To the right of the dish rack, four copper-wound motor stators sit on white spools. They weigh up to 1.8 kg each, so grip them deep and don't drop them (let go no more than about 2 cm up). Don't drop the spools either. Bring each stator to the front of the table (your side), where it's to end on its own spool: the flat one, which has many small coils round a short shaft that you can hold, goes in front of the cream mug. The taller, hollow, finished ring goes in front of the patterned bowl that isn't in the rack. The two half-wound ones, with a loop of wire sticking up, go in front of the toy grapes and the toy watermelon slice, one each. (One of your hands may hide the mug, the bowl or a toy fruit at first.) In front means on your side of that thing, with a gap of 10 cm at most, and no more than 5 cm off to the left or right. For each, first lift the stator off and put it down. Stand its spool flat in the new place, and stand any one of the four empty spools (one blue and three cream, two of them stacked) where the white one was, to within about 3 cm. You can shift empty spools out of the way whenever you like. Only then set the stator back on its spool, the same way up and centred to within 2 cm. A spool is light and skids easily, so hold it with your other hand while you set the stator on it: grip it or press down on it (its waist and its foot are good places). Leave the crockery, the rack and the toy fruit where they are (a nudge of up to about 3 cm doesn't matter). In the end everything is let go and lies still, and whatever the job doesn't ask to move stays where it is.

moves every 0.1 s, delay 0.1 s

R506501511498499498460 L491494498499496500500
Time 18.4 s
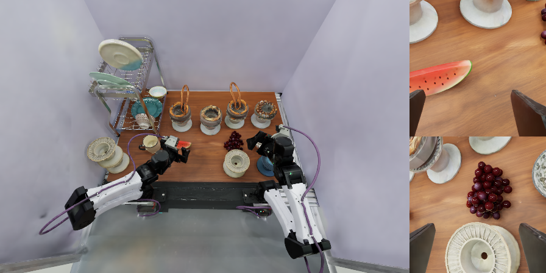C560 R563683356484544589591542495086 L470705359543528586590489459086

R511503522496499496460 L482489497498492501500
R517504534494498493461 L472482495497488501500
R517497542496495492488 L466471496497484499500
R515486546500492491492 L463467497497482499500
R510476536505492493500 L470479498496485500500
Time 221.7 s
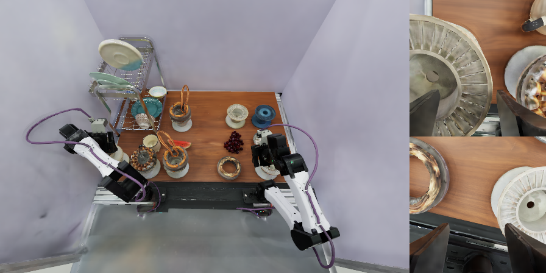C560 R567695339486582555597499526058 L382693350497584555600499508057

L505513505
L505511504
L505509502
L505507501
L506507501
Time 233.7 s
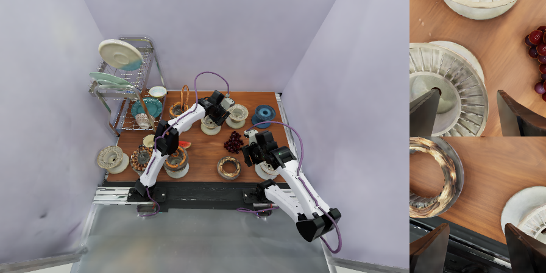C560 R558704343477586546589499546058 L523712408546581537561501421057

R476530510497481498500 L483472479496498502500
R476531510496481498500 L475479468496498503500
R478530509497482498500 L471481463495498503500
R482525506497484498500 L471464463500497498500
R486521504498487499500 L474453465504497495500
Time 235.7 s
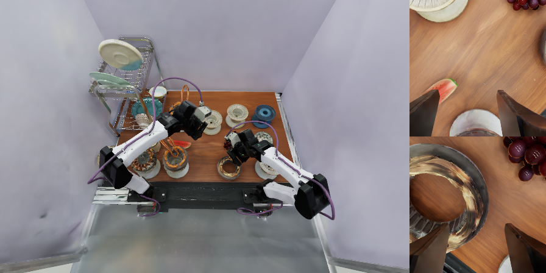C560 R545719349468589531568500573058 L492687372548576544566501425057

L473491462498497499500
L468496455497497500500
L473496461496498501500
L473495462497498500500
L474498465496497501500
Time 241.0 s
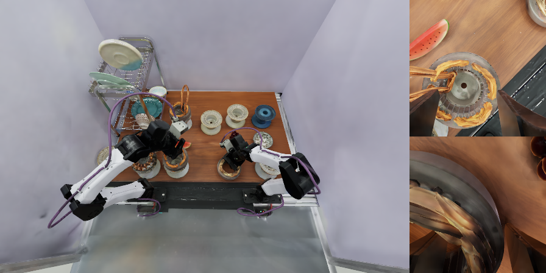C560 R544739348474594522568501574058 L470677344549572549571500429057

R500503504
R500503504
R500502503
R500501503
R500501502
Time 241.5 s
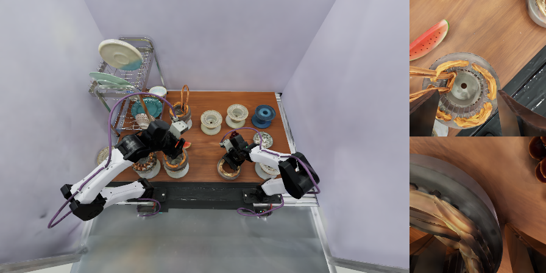C560 R544739348475594522568501573058 L470677344549572549571500429057

R500501502
R500501502
R500501501
R500501501
R500501501
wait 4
R500501501499500499460
R500501501499500499460
R500501499499499500460
R501501495497499500468
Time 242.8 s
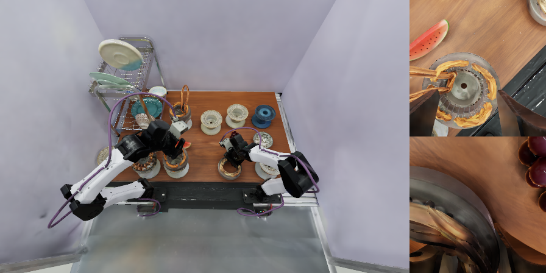C560 R544739350476594525569498573033 L470677344549572549571500429057

R501501495497499500468
R500501495497499500468
R494496499499499503490
R487491503500499507490
R488491503500499507490
R488491503500499506490
R488491503500499506490
R488491503500499506490
R488491503500499506490
R488491503500499506490
R488491503500499506490
R488492503500499506490
R489492503500499506490
R489492503500499506490
R486489505501499508490
R484487507502499509490
R485487508503499508490
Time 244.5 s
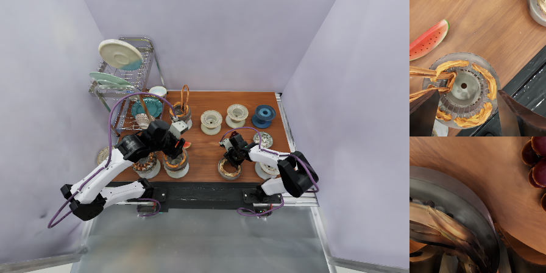C560 R543739350475594523568500573033 L470677344549572549571500429057

R487488510504500507490
R488488512505500506490
R488488512505500506490
R490477510504502505490
R493466509504503504490
R498458507504508503490 L510505500499499497460
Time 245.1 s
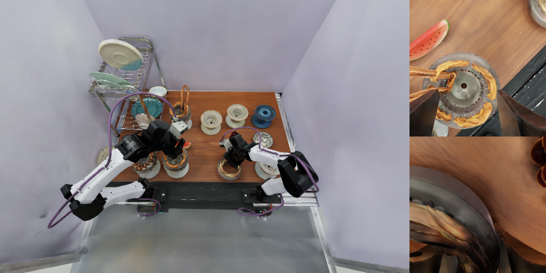C560 R543738348474594521568502574033 L470677344549572549571500429057

R503453507506512503490 L520510499498497495460
R510452506507516503490 L532517498496496493460
R518453505506519501490 L541520497494494491480
R523457505505520499490 L543519500495492489485
R529458506505522497490 L544517502495490488500
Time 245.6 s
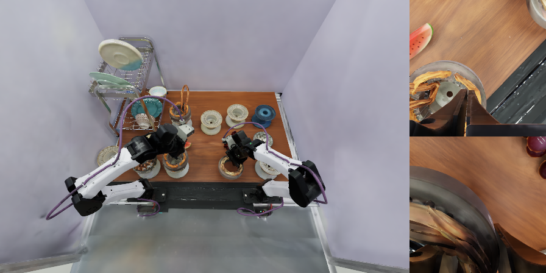C560 R545727346475595521575505566033 L478683343552572546570495429001

R532457507507522497490 L545515502496489487500
R535455508507523497490 L547514502496489486500
R527462509508518498490 L535508502497491488500
R530465508507517497490 L535508503497490488500
R533468506507517497490 L537507503497490488500
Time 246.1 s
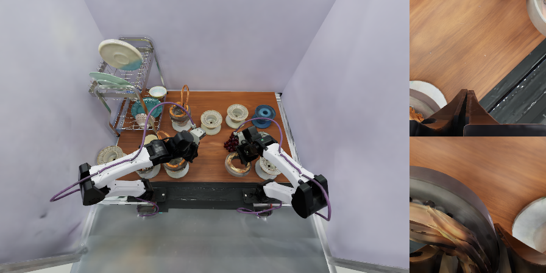C560 R555716344483596523588504547033 L493691342555570546574484435000

R540466504506519496490 L544513500496491487500
R533469506507516497490 L534512500496493490500
R533471506508514497490 L534511501496492489500
R536474505508514497490 L537508501496491488500
R543475503508516496490 L545512499496491487500
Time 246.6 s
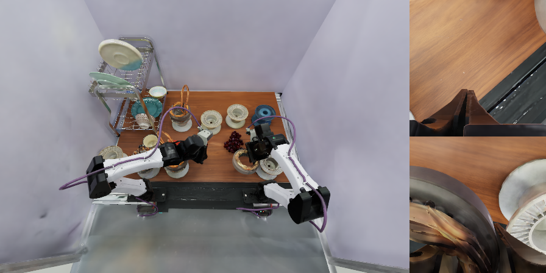C560 R566710343489596525596504528033 L505696342558567546577474441000

R535477504508512496490 L534511498496493490500
R534478504508510496490 L533511499496493490500
R535481503507510496490 L535508501496492488500
R543482500506513497490 L544511500496492487500
R536483502507510495490 L535509498496493490500
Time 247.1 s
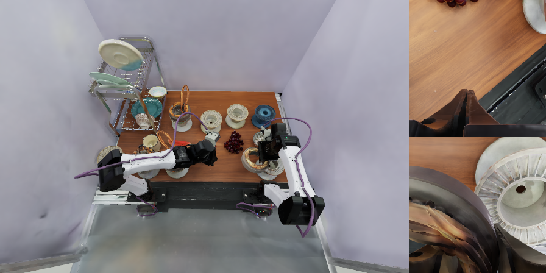C560 R579707341495596526600503508033 L518703341561564546577464448000

R534484502507508495490 L536507499496493489500
R533486501507508496490 L539502500497493487500
R540487498506511497490 L547504500496492485500
R535487500505509495490 L539500500497494488500
R531489501505507495490 L542496500497493487500
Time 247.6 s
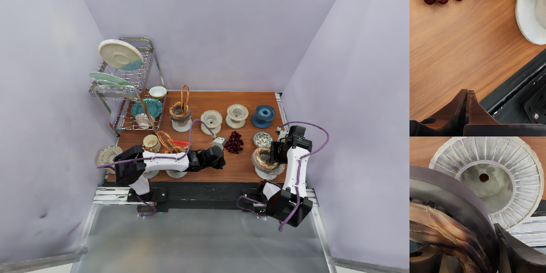C560 R592705339501596528599503487033 L529714340562564546578456455000

R526492502504506496490 L546492502498493485500
R530495500503510497490 L553495501497492484500
R527495501503508495490 L541497500497494487500
R523496503503506495490 L540499499496494488500
R519498504504506495490 L543496500496493486500
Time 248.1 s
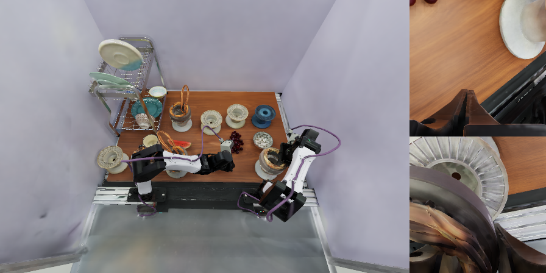C560 R600705337504596529597503475033 L542720339565560546576448461000

R518501501503507495490 L552498500496493485500
R516501501502506496490 L541498498497495488500
R512503501502505496490 L539500498497495489500
R509506500501504497490 L541498499496494488500
R507508499500505497490 L551499499496493486500
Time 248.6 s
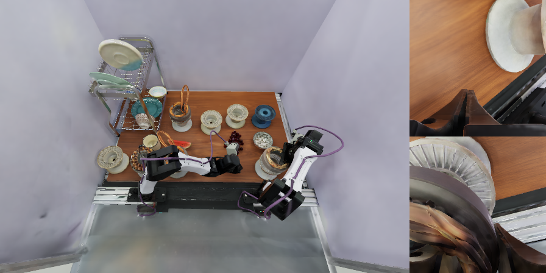C560 R603705337508595531596502470033 L554725339568557546573440467000

R507508499500505497490 L540498498496494489500
R506507498500505497490 L536501497496495490500
R507505499500504497490 L533498499496495490500
R507504499500503497490 L537495501497495489500
R507503499500503497490 L534497500497495491500
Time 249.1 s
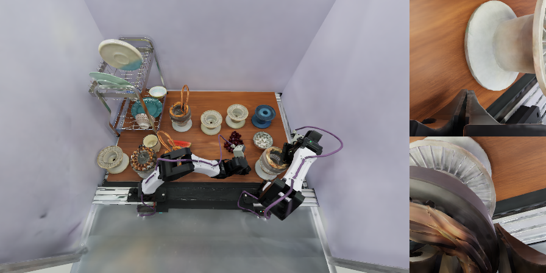C560 R603706337508595530595502469033 L567730339570553547569432474000

R507503499500503497490 L527497498497496492500
R506503499500503497490 L523495499498496493500
R506502498500503497490 L520493500498497493500
R505500498500502497490 L519493501499497494500
R504499498 L518492500499497494500
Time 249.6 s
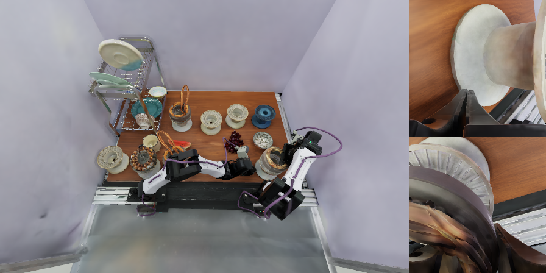C560 R604708337509595531594502467033 L574733339572552547566428478000

R502498499 L518493500499498495500
R501498500 L517493500499498495500
L517493500499498495500
L513493499499498496500
L510492498499498496500
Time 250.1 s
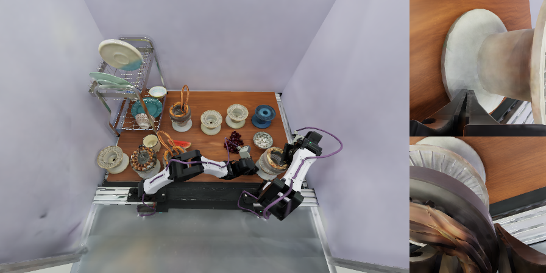C560 R605707337511595531594500466033 L577734340572550547565426479000

L508492498499498497500
L508491498499499497500
L507492498500499497500
L507492498500499497500
L506494498
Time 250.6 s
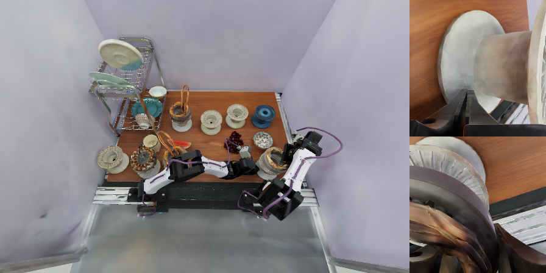C560 R605707337511595531594500466033 L578733340573550547564425480000

L505496498
L502498499
hold
hold
hold
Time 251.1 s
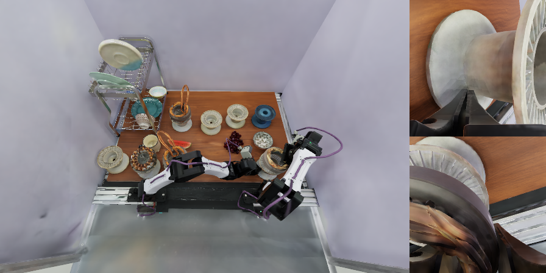C560 R605707337511595531594500466033 L580731339573548548562424481000

L499505502
L499509502
L499510502
L499511502
L499510502
L498509502500500501500
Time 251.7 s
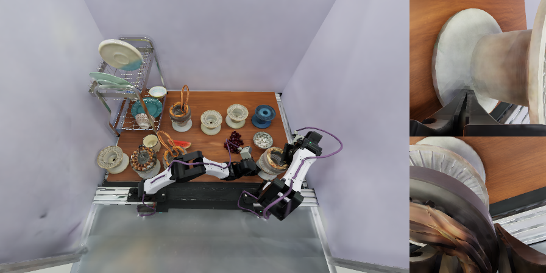C560 R605707337511595531594500466033 L580734339573548548562424481000

L496512502
L494514501499500503500
L494515501499500504500
L493514501499500504500
L493515501499500504500
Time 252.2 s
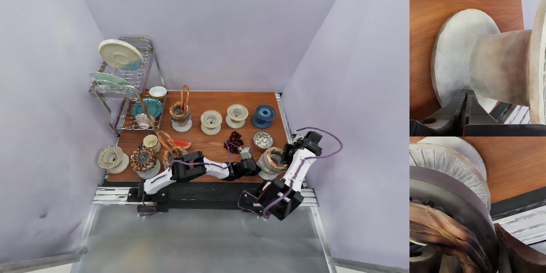C560 R605707337511595531594500466033 L581734339574547548561423481000

L493515501499500504500
L493514501499500504500
L493514501499500505500
L493514501499500505500
L493514501499500505500
L493514500499500504500
L494513500499500504500
L494513499500501504500
L494513498500501504500
L494513498500501504500
L494513498500501504500
L494513498500501504500
L494513498499501505500
L494512498499501505500
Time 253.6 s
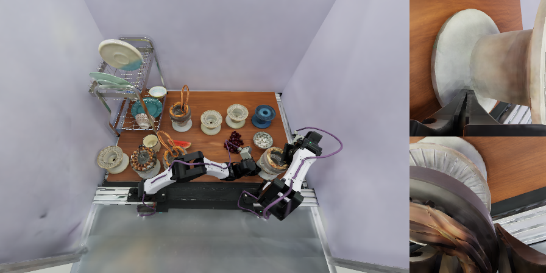C560 R605707337511595531594500466033 L581734339575546548560422481000

L494512498499501505500
L495511498500501504500
L495510498500501504500
L495510498500501504500
L495510498500501504500
L496510498500501504500
L495510498500501504500
L495510499500501504500
L495510499500501504500
L495510499500500504500
L495510499500500504500
R500504500 L496509499500500504500
R501508501 L496509499499500504500
R501514503 L496509499499500503500
R502519504 L496509499499500503500
R502522504 L496509499499500503500
R502521505 L496509498499500504500
